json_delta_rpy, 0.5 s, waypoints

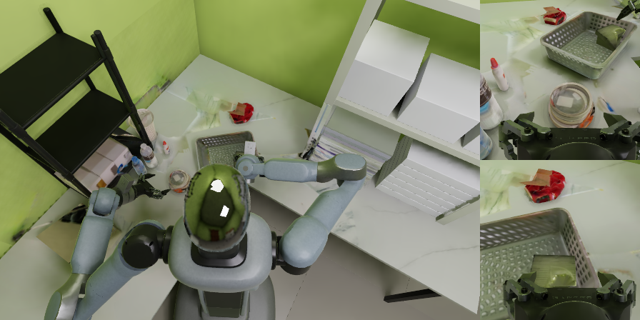R 502 -76 109, 60 -2 -80, -4 -100 -1, 93. L 351 300 106, 58 -47 -66, -63 -77 0, 103. Camera -179 -41 1287, 49 0 -87, 5 -100 2

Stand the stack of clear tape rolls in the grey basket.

{"right": {"position": {"x": -64.4, "y": -84.3, "z": -14.1}, "rotation": {"roll": -0.2, "pitch": -5.5, "yaw": 16.6}, "grip": 0.72}, "left": {"position": {"x": 29.3, "y": -23.1, "z": -25.3}, "rotation": {"roll": 1.9, "pitch": 3.1, "yaw": -14.8}}}
